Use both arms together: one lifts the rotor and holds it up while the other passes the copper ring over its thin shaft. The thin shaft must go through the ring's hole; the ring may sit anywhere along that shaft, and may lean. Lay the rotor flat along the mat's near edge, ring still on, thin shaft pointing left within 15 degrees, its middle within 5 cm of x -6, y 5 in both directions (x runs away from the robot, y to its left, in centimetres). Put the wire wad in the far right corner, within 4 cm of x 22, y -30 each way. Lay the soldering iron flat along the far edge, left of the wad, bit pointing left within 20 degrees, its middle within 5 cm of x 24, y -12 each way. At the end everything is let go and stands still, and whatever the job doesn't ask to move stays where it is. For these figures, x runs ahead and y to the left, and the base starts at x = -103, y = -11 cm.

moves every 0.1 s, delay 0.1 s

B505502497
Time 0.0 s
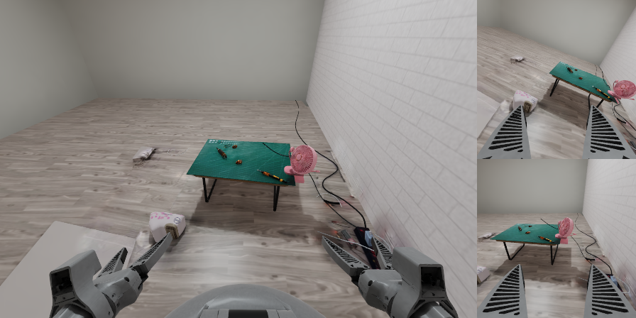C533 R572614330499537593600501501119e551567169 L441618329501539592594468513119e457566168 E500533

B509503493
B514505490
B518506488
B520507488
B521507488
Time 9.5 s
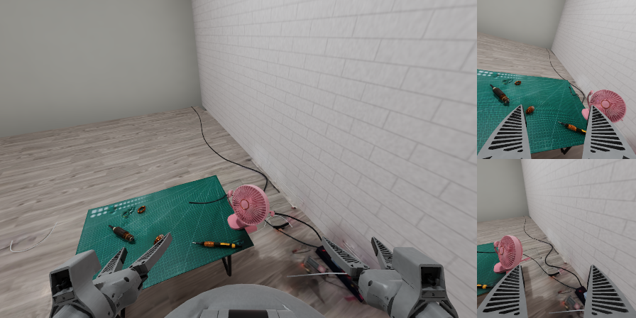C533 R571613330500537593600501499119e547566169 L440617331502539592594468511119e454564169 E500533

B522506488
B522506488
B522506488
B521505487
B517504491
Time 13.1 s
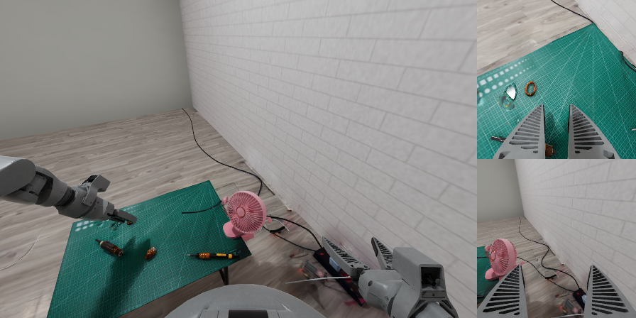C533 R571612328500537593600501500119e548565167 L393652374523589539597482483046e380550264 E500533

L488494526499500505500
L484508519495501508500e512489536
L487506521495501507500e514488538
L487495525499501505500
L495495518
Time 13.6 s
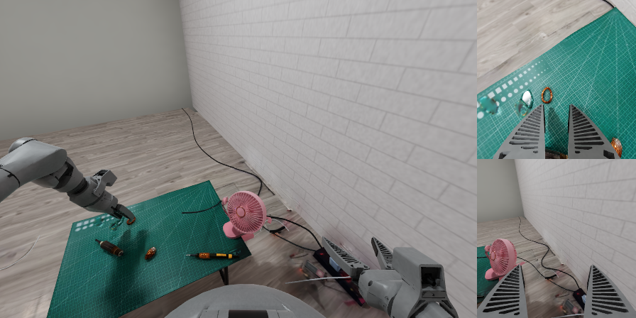C533 R571612328500537593600501500119e548565167 L385656382513594532598493482046e385547281 E500533

L497500512499500503500
L495506507497500504500
L498505506497501503500
L498503506498501503500
L498502507
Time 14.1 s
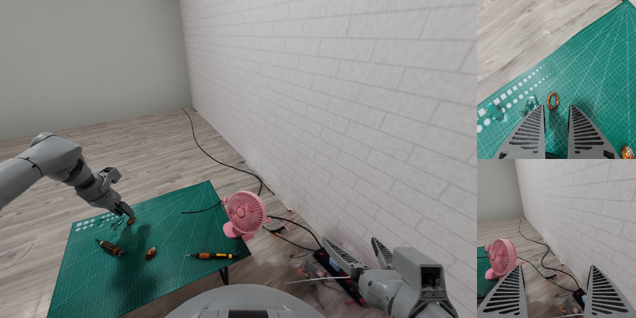C533 R571612328500537593600501500119e548565167 L383658386508596528598498481046e390546289 E500533

L498503505499500502500
L497504504
L499503504499500502500e506493510
L497503504499501502500e507492511
L495497507
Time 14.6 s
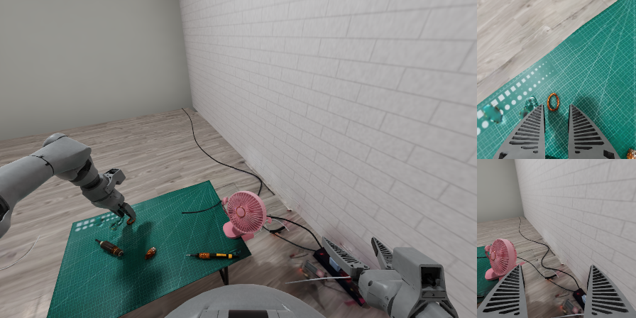C533 R571612328500537593600501500119e548565167 L383661386505597525598500480046e393545293 E500533

L498497505
hold
L498499501
hold
hold
hold
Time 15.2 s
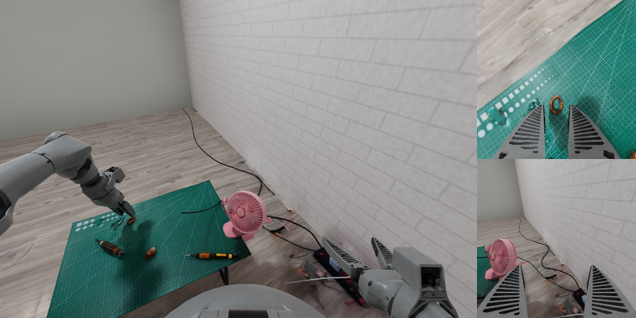C533 R571612328500537593600501500119e548565167 L382660388504597526598501480046e394544295 E500533

hold
L500509500500501500496
L500516501500502500500
L501518500499503500500
L501513500
L502508503
L501508503
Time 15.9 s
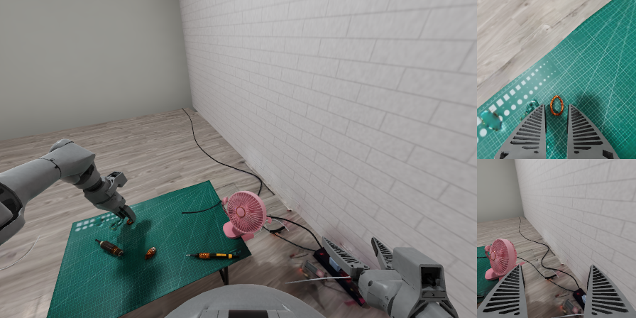C533 R571612328500537593600501500119e548565167 L382666388505597525597501477041e396545297 E500533

L501507502
L502506502
L501505502
L501506502
L501505502
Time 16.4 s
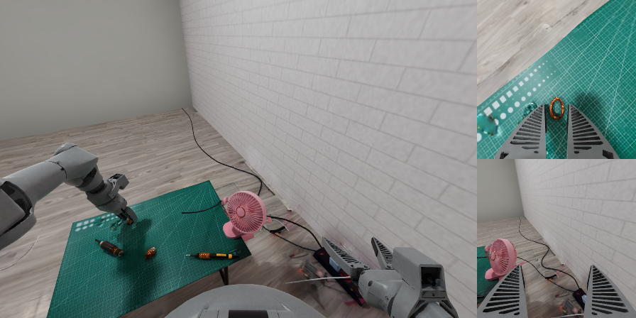C533 R571612328500537593600501500119e548565167 L382670389505597525597501477041e399546299 E500533

L501504502
L501502501
hold
hold
hold
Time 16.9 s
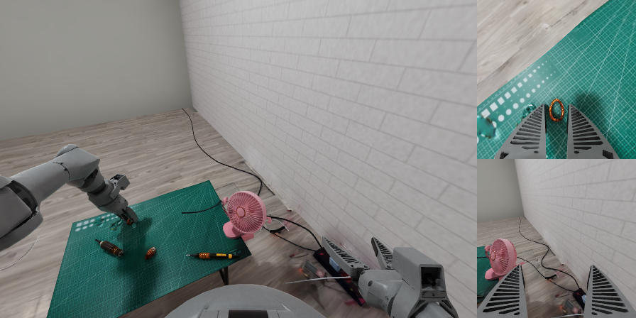C533 R571612328500537593600501500119e548565167 L382671389505597525597501477041e400547301 E500533

hold
L500501500500500500495
L500501500500500500495
L500501500500500500490
L500501500500500500490
L500501500500500500490
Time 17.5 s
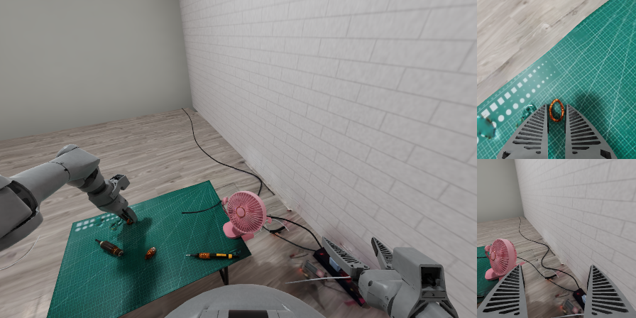C533 R571612328500537593600501500119e548565167 L382671390505597525597501477029e400547301 E500533

L500500500500500500490
L500500500500500500490
L500500500500500500490
L500500500500500500495
L500500500500500500495
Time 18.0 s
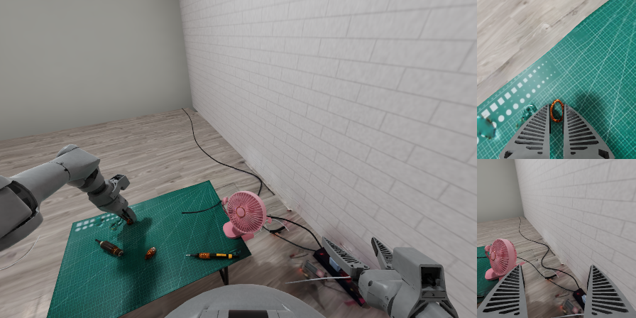C533 R571612328500537593600501500119e548565167 L382671390505597525597501477024e400547300 E500533

L500500500500500500495
L500500499500500500505
L500500499
L499501499
hold
